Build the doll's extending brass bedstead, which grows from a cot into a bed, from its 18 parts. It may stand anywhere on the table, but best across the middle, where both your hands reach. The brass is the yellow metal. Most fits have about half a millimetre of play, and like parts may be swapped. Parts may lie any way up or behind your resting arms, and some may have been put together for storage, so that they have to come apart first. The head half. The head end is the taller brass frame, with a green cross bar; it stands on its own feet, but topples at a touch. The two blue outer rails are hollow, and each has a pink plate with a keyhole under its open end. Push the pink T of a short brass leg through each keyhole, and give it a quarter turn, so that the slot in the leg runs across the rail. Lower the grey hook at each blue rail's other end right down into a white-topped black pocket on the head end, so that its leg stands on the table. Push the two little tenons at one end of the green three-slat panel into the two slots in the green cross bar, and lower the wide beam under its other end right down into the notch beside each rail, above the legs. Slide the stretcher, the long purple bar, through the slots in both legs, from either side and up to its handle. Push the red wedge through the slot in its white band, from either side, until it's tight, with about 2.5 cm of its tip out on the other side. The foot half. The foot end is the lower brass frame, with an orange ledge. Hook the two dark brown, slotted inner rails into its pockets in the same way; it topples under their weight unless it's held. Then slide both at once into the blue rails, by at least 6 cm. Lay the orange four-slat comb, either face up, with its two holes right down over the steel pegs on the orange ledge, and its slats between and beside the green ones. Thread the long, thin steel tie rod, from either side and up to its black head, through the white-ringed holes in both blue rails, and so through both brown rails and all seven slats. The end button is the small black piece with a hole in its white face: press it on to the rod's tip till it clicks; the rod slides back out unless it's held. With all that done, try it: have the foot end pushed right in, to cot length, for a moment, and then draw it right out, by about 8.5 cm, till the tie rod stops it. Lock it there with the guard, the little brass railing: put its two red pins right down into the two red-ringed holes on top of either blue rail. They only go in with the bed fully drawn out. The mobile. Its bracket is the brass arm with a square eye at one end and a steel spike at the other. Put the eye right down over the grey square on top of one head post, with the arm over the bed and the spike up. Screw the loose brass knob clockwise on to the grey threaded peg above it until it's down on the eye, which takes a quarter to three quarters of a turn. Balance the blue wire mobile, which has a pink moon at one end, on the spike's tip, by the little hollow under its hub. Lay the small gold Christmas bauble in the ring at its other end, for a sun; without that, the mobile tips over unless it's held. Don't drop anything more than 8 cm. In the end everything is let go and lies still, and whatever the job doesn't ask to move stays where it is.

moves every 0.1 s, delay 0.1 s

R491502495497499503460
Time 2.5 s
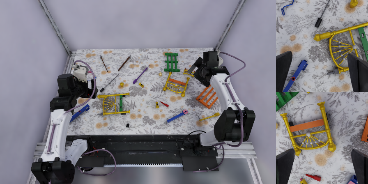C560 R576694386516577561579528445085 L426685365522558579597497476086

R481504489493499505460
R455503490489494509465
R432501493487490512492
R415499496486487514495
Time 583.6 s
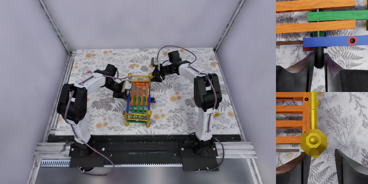C560 R518716403414550514511492599036 L474722368567573486485495401015

R516483475492499501500 L498500508503499500490
R505480467490496503500 L497500515505497499490
R501477465490495504500 L497500518507497499490
R500475464490495505500 L498500518507497499490
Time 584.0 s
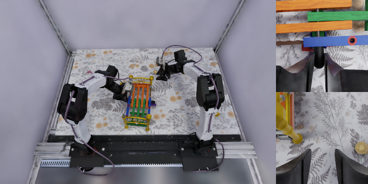C560 R523717405416552516513490599036 L474723366567572484484493402015

R499473465490495505500 L499499517506498500490
R499474466490495506500 L499499516506498500490
R498475467489496506500 L499499514506498500490
R496475468489496506500 L499499514505498500490
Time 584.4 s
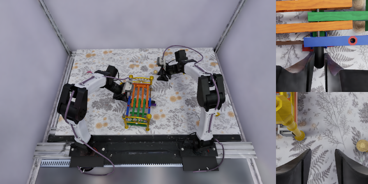C560 R525716404416553516512490599036 L474723367568572484484493402015

R494475468490496507500 L499500513505498500490
R493475468490496507500 L499499512505498500490
R493475468490496507500 L500500510504499501490
R493476468490496507500 L500500507503499501490
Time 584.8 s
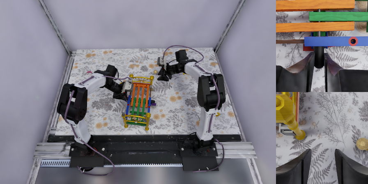C560 R525716404417553516512490599036 L474722369569572487485496401015

R493478469490496507500 L499500504
R493485472490496506500 L499500503
R494496475489496505500 L499500502
R495505480488497503500
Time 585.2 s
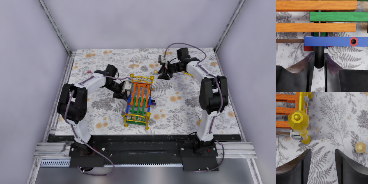C560 R524708399414549513510491599036 L474722369569572488485498401015

R497509485490498502500
R498509491493499501500
R499508496496500500500
R500508499
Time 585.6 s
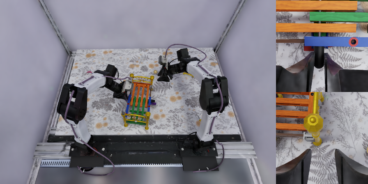C560 R523708396413548509509498600036 L474722370569572488485498401015

R500508501
R501508501
R501507501
R501507501
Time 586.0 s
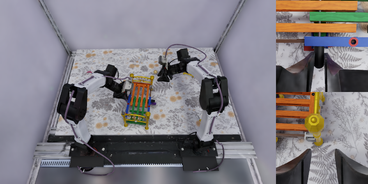C560 R523708396413548509509499600036 L474722370569572488485498401015

R501505501
R501503501
R501501502
R500501502
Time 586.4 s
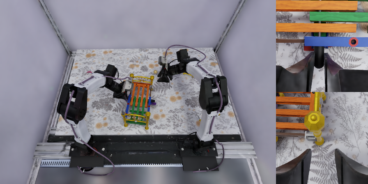C560 R523709396413548508509500600036 L474722370568572488485498401015

hold
hold
R501500502
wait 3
R501498501501502500470
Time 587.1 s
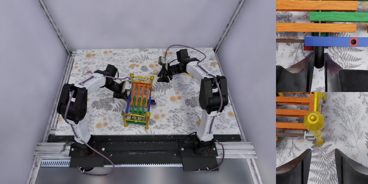C560 R523709396413548508509499600036 L474722370568572488485498401015

R501496502502503500470
R501492498502508502479
R501485495503512504500
R500479492505518506500
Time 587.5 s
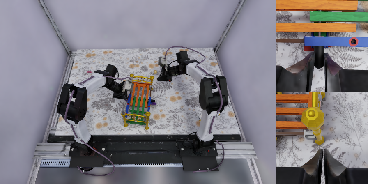C560 R524714394413549511514504599003 L474722370568572488485498401015

R499468496508521508500
R496464501510525509500
R493465504509527510500
R491470505508530511500
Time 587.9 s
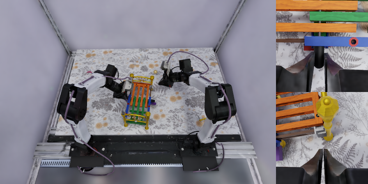C560 R524712388415545529534505594003 L474722370568572488485498401015

R491472506507534513500
R489472507507537514500
R488472507508539515500
R485471510508539516500
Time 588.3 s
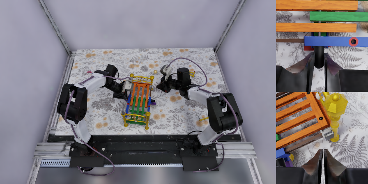C560 R520714383424541551559510580003 L474722370568572488485498401015

R486472512508539516500
R487473516508539516500
R488475518508540516500
R487478519507539516500
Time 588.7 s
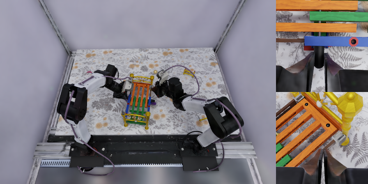C560 R511714381442534574581516557003 L474722370568572488485498401015

R487484520506538516500
R482493522504531513500
R475493525505524511500
R476484530507516509500
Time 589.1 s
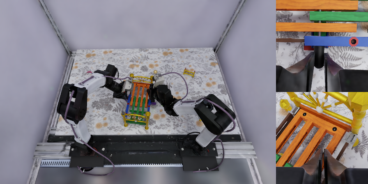C560 R503720382458533585591521537003 L474722370568573488485498401015

R479481529508511508500
R490479522507508506500
R493480516506506505500
R494479512506504505500 L502501497
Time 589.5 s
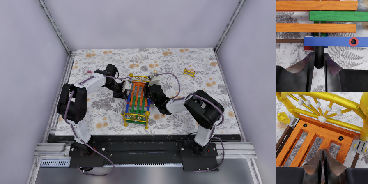C560 R500720386462531587592522532003 L473722370567573490486499401015

R494479511505503504500 L502501497
R494479511505503504500 L502501497
R494480510506503504500 L502501497
R495482509505502504500 L502501497
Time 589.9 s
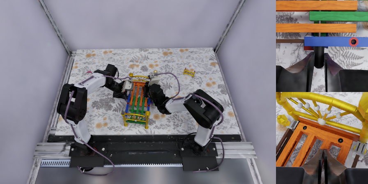C560 R500718388463529588592523531003 L473722370567573490486499401015

R498488505504502502500 L502501497
R499493503 L502501497
R499495502 L502501497
R499496501 L502501497
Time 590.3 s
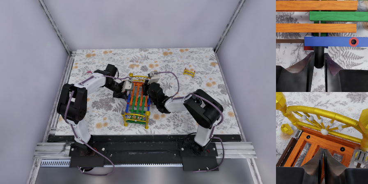C560 R499715389464526590592524530003 L473722370567573490486499401015

L501501497
L501501498
L501501498
R500500502 L501501498
R501501504 L501500498
R498502508 L501501498
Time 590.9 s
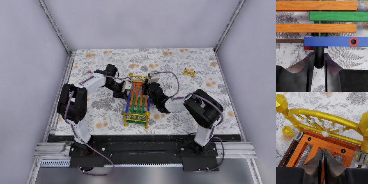C560 R499715389464525590592524530003 L473722370567573490486499401015

R496504511 L501501498
R494505513 L501500498
R494505514 L501500498
R497504513 L501500498
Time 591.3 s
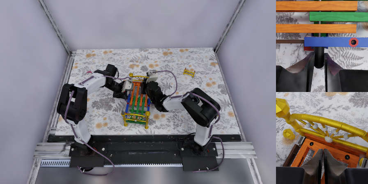C560 R496715393464525590592524530003 L474722370567573489486499401015

R500503512499498499500 L501500498
R503503510
R503502509499498498500
R503503508499498498500
